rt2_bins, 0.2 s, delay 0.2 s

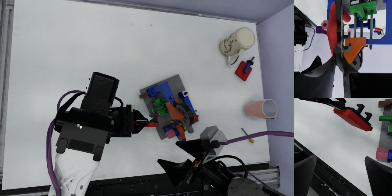R 200 19 235, 54 61 -58, 47 -79 -40, 81. L 285 96 205, -4 -58 -81, 100 -3 -3, 11. Camera 297 199 700, 12 -23 -97, -2 -97 23

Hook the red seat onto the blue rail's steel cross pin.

0 132 136 125 113 105 133 0 128 128 128 128 128 128 255
